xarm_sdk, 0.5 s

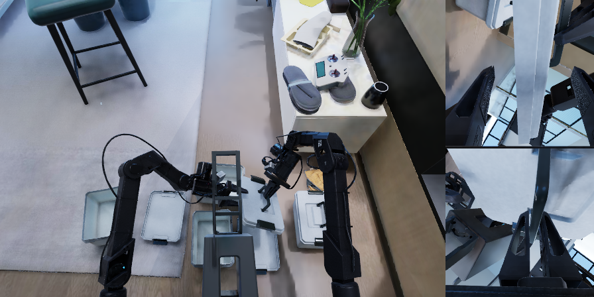R 281 -160 304, -63 56 -54, -20 -79 -58, 9. L 275 -61 298, -11 -93 -34, 30 -36 88, 67. Camera -119 7 1291, 53 0 -85, -3 -100 -2
right.set_servo_cartesian([280.8, -160.4, 303.9, -132.8, 37.4, 19.2])
right.set_gripper_position(82)
left.set_servo_cartesian([274.8, -61.3, 297.7, 111.2, 18.6, 0.2])
left.set_gripper_position(609)

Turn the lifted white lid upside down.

right.set_servo_cartesian([280.8, -160.4, 303.8, -132.8, 37.4, 19.2])
right.set_gripper_position(0)
left.set_servo_cartesian([276.5, -65.1, 296.4, 111.8, 18.6, 0.4])
left.set_gripper_position(231)
